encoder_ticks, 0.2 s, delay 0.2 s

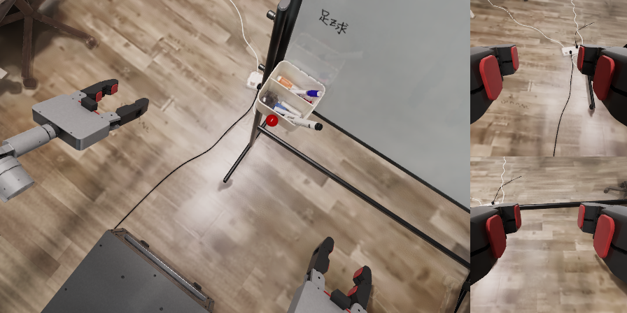R joints 103 -88 72 89 -12 -58 -157, 690 -435 705, 72 -4 -69, -5 -100 1, 106. L joints -82 -92 106 -97 22 44 -29, 703 418 650, 74 1 -67, 3 -100 2, 106. Torso joints 553. Base. Camera 601 -106 1651, 15 11 -98, 60 -80 0
3224,1043,2870,3058,1912,1388,265,106,1121,1004,3252,944,2295,2551,1724,106,553,0,0,2048

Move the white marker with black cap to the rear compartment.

3224,1043,2870,3058,1912,1388,265,106,1121,1004,3252,944,2295,2551,1724,106,553,19,4,2048
